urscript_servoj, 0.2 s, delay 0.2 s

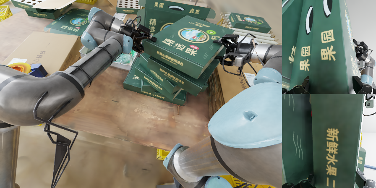R joints 35 -93 111 -125 -28 12, 578 -491 388, 80 40 -45, 34 30 89, 78. L joints 61 -47 57 -116 -161 -189, 640 -180 371, -38 -87 -30, -25 -22 94, 80. Camera 77 3 767, 56 -16 -81, -16 -98 8
servoj([0.6075, -1.6215, 1.9355, -2.1747, -0.4870, 0.2041]) # right
rq_move(29) # right
servoj([1.0700, -0.8264, 0.9936, -2.0164, -2.8145, -3.2931]) # left
rq_move(21) # left

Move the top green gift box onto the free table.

servoj([0.6052, -1.6313, 1.9510, -2.1905, -0.4675, 0.2154]) # right
rq_move(138) # right
servoj([1.0697, -0.8452, 0.9832, -1.9735, -2.7995, -3.2633]) # left
rq_move(139) # left
